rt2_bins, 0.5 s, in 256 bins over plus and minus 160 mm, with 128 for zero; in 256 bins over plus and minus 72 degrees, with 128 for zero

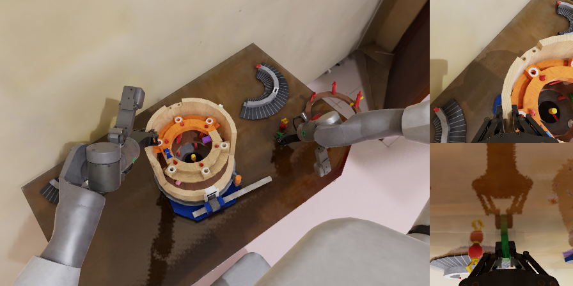R 374 -447 20, 50 -2 -86, 3 100 0, 10. L 556 -86 215, 47 -55 -69, -76 -65 1, 13. Camera 130 48 901, 37 -31 -88, -65 -76 0

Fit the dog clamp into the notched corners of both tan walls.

0 128 128 148 128 128 128 255 128 128 128 128 128 128 255
